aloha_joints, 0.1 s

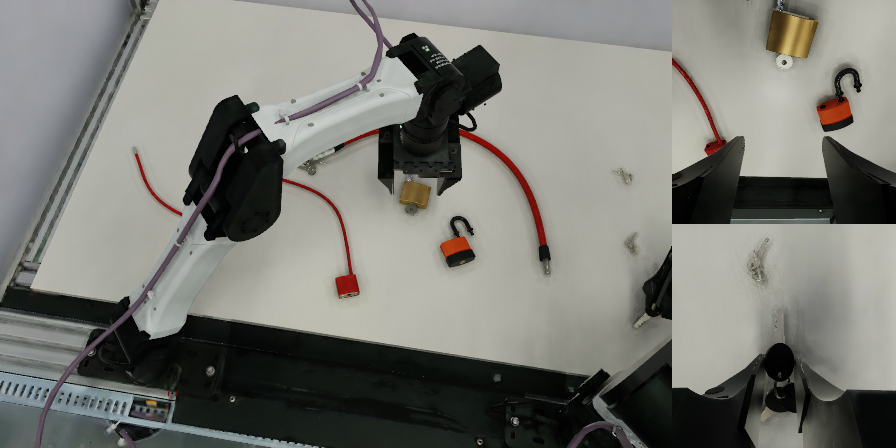R joints -44 68 21 -3 -31 -28, 234 -430 41, 76 -1 -65, -6 -100 -5, 22. L joints -49 129 123 -74 -9 -55, 305 -40 124, 25 -2 -97, 13 -99 5, 63. Camera -197 6 867, 48 7 -87, 16 -99 1
[-0.849, 2.256, 2.155, -1.288, -0.154, -0.961, 0.70, -0.773, 1.193, 0.363, -0.049, -0.548, -0.490, 0.24]

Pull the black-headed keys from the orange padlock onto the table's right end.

[-0.815, 2.444, 2.246, -1.147, -0.214, -0.740, 0.71, -0.857, 1.422, 0.400, 0.158, -0.663, -0.600, 0.00]
